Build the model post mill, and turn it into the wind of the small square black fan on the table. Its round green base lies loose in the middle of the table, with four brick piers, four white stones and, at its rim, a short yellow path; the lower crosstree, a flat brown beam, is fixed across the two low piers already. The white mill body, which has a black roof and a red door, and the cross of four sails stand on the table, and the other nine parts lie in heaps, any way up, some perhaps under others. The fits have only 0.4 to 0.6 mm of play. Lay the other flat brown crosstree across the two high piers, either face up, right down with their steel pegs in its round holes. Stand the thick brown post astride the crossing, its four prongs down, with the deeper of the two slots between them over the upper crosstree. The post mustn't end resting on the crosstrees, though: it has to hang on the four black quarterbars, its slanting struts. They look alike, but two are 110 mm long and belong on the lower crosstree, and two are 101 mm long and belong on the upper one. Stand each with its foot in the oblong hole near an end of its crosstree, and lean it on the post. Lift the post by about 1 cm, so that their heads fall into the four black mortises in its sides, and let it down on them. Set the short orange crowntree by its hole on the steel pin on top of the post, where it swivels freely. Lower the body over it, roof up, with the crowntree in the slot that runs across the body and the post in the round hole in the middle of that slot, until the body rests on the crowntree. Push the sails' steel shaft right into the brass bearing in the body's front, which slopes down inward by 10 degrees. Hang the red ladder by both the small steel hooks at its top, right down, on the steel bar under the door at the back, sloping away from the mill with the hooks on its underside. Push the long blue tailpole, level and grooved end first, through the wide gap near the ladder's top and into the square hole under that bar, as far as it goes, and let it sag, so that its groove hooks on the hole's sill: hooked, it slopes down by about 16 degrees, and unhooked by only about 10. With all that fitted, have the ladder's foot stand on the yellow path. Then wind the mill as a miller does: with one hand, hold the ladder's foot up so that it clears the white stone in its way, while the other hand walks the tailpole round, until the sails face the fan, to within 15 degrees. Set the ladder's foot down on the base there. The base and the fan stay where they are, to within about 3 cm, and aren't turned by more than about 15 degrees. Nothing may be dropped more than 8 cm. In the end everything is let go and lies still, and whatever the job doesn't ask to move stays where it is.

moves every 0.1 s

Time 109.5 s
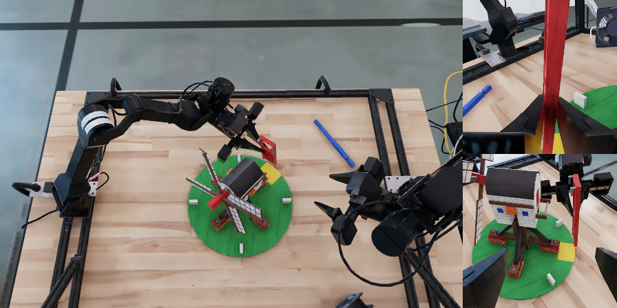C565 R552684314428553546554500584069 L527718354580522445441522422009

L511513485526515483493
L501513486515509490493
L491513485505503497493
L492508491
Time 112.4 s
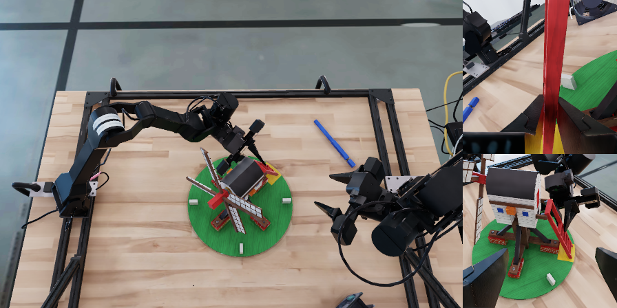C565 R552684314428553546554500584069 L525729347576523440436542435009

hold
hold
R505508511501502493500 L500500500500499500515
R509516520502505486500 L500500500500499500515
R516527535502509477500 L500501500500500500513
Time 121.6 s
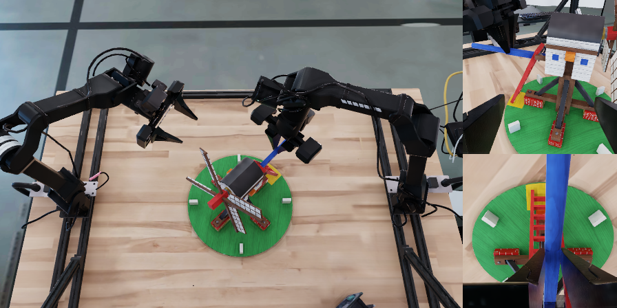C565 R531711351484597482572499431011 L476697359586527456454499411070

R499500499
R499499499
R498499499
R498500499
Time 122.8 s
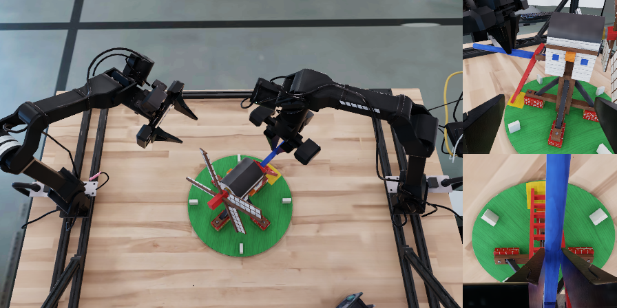C565 R530712350484597483572500430011 L476697359586527456454499411070

R495500494
R494500493
R494500494
R493500493
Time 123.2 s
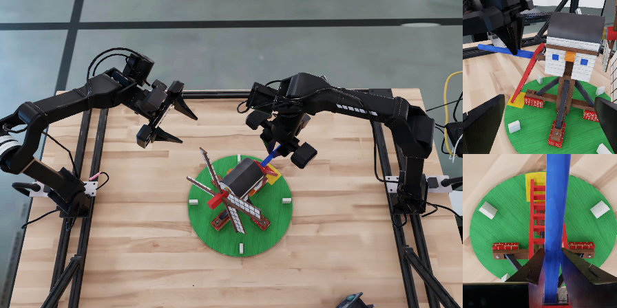C565 R528712347484597482572499431011 L476697359586527456454499411070

R494500494
R496500496
R497500497
R498500498
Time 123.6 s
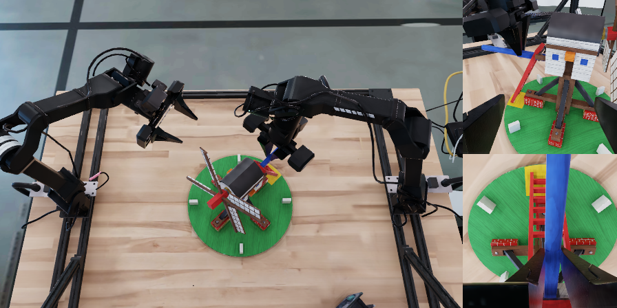C565 R526712346484597482572499430011 L476697359586527456454499411070

R498500498
hold
hold
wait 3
R500500500500500500515 L511507499503502499500
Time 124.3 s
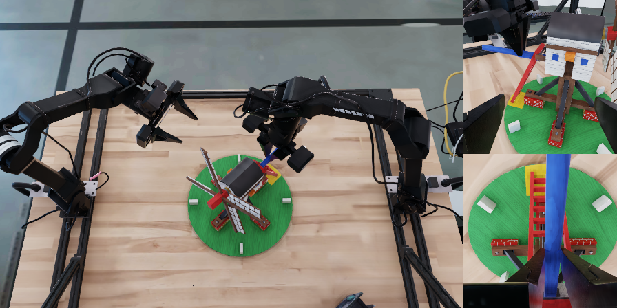C565 R526712346484597483572500430012 L477698359585527455454500411070

R500500500499500500515 L523514496507505498500
R500500500500500500513 L539523494513508496480
L549529493517509495480
L553531493518510495462
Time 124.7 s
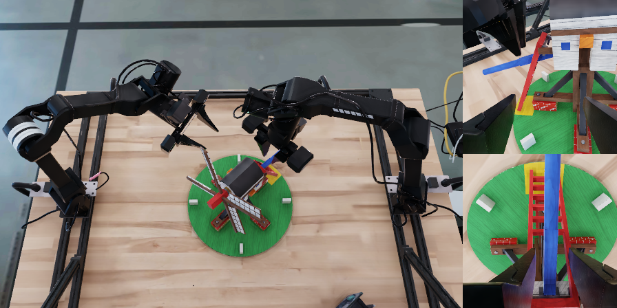C565 R526712345484597482572499431025 L493708356581531451444518419047

L553531493518510495473
R503486503 L553531494518510495483
R505473505500501500500 L553531493518510495500
R510480507510506504500 L538522491511506497500
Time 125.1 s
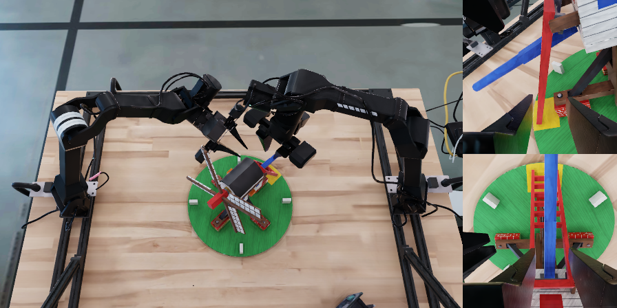C565 R527705346482597484571501429025 L513720353576539448436539434025

R515496507520510506500 L524514490504502499500
R516509506526513507500 L511506495
R517511506527513508500 L504502499
R518514506527514509500
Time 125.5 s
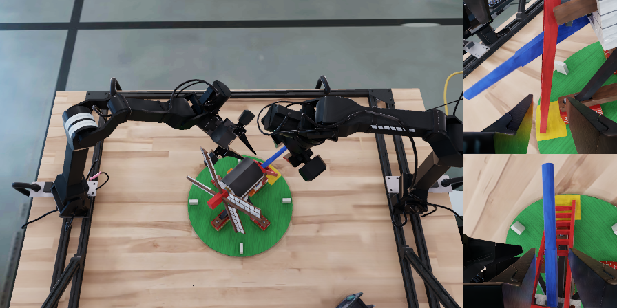C565 R534708349474594522557533425025 L517723351576539448435540435025

R517514505527514509500
R518513505528514508500
R518513505528514508500
R509513509518509505500
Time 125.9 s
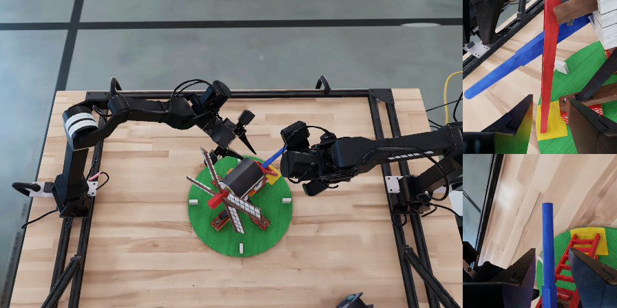C565 R541713351471575559538566435025 L517723351576539448435540435025

R500514512507504502500
R497509509
R499504502
hold
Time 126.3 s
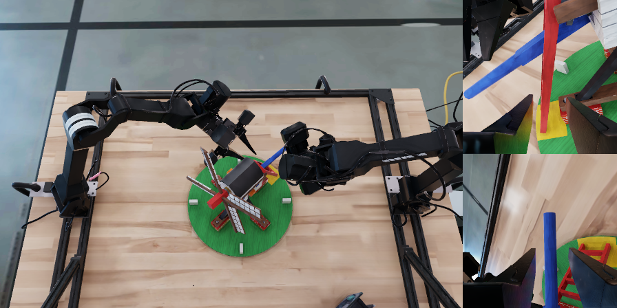C565 R541717353471573562536568436025 L517723351576539448435540435025

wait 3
R497508506 L508503496
R494514513500499500500 L515506492501501500500
R493515514 L517507490
R494513511 L514506491
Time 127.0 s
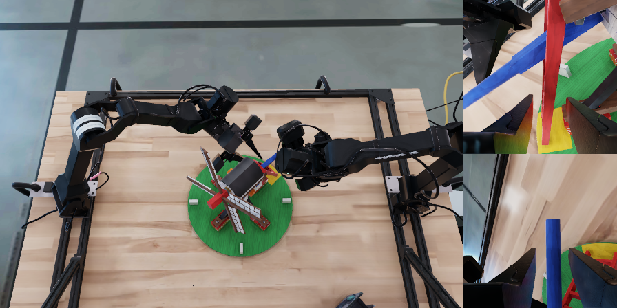C565 R539721357471573562537568437025 L522725348575540448434541437025

R496509506 L509504494
R498506504 L506502496
R499503502500500500495 L503502499499500500495
R500501500500500500495 L501500500500500500495
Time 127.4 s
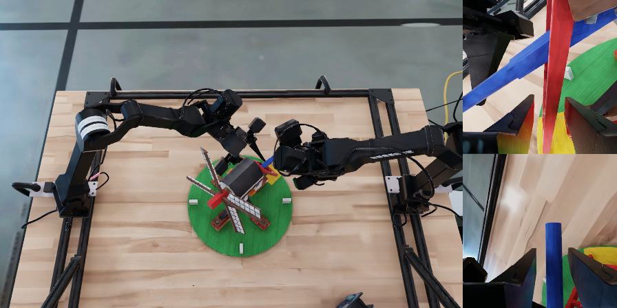C565 R538723359471573562537568437023 L524726347575540448434540436022

R500500500500500500495 L500500500500500500495
R500501500500500500495 L500500500500500500495
R500501500499500500495 L500500500500500500495
R500500500500500500495 L500500500500500500495
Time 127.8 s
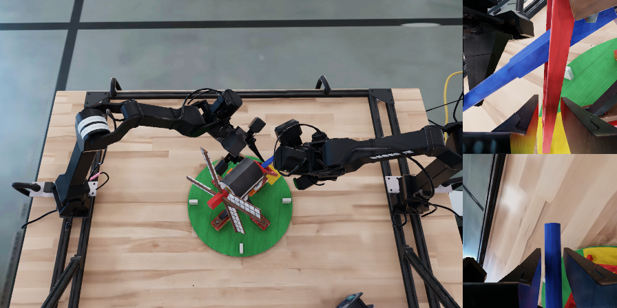C565 R538723359471573561537568436016 L524726347575540448434540436016

R500500501500500500495 L500500500500500500495
R500500500500500500495 L500500500500500500495
R500500500500500500495 L500500500500500500495
R499500500500500500495 L500500500500500500495
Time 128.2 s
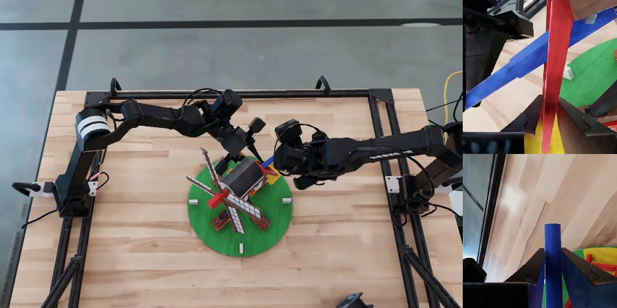C565 R538723359471573562537568436012 L524726347575540448434540436009

R499500500500500500495 L500500500500500500495
R500500500500500500495 L500500500500500500495
R500500500500500500508 L500500500500500500495
L500500500500500500508
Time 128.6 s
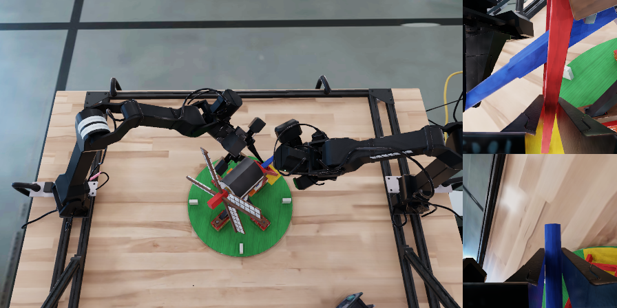C565 R538723359471573562537568436012 L524726347575540448434540436009

hold
hold
hold
R500499500 L502499500502500497500
R500499500 L503499501503500495500
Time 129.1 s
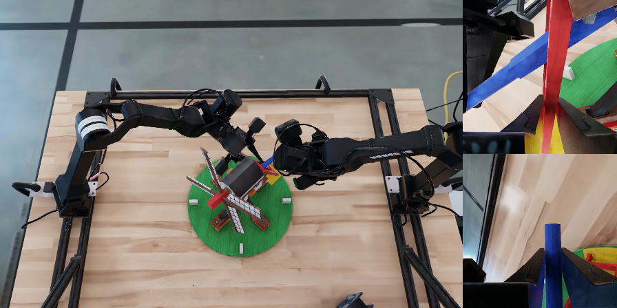C565 R538723359471573562537568436012 L524726347576539448435541436009

L505497504506500492500
L505495505509500491500
R499500501500499500500 L504494505509498491500
R498500502500497500500 L502496505507497493500
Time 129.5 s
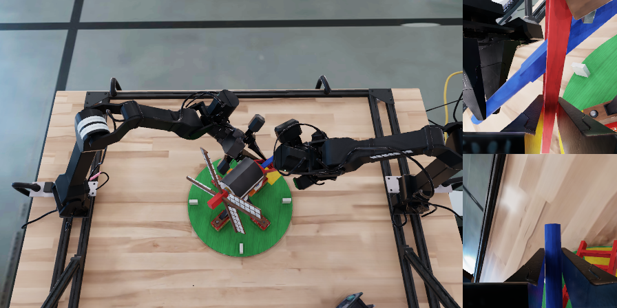C565 R538723359471573561537568437012 L526725349580535452441556442009

R494499505500495500500 L499497506504494495500
R491499508500493500500 L496499506503492497500
R486499510500489500500 L492500507501489499500
R483499512500486500500 L489500508500487500500
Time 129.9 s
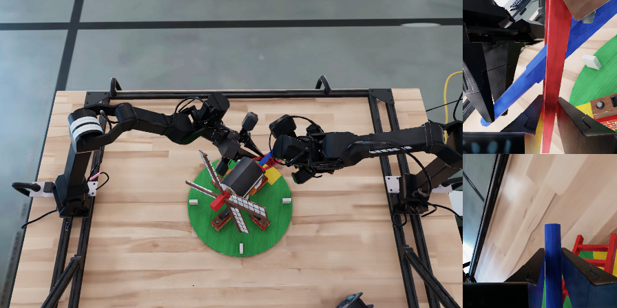C565 R534723362464574557545567441012 L524724352587534464451561438009

R478498513501483501500 L486500509499483500500
R474499513501481501500 L484500509500481499500
R472499512501480500500 L482501508499480499500
R471498511500480500500 L481501507499480500500
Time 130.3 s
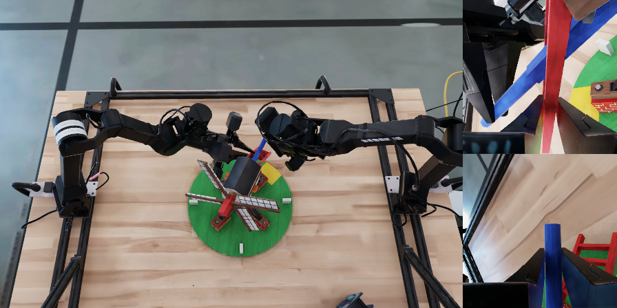C565 R525723367452573548557568453012 L518724355593533484466561429009

R470498509500480500500 L480501505499479500500
R469498507501480500500 L480500504499479500500
R469498505501480500500 L480501503499480500500
R469498503501479500500 L480501502499480500500
